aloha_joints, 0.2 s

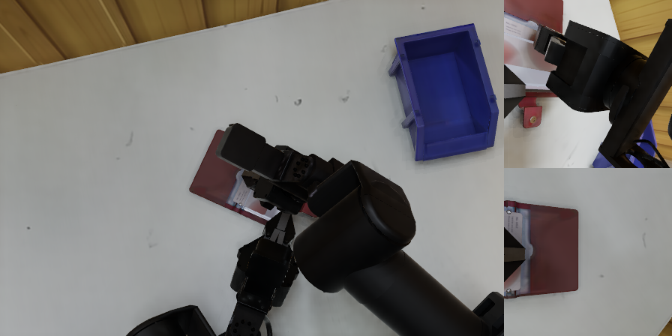R joints 0 -19 31 -119 28 70 47, 360 -90 28, 30 38 -87, 79 -61 1, 0. L joints -5 22 -68 -107 28 23 39, 281 -113 33, 70 -48 -53, -57 -83 0, 0. Camera 203 -48 954, 18 -4 -98, -23 -97 0
[-0.091, 0.388, -1.193, -1.873, 0.481, 0.409, 0.674, 0.00, -0.008, -0.326, 0.540, -2.081, 0.482, 1.222, 0.827, 0.00]

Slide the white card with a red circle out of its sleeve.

[-0.091, 0.388, -1.193, -1.873, 0.481, 0.409, 0.674, 0.00, -0.037, -0.327, 0.567, -2.088, 0.489, 1.277, 0.850, 0.38]
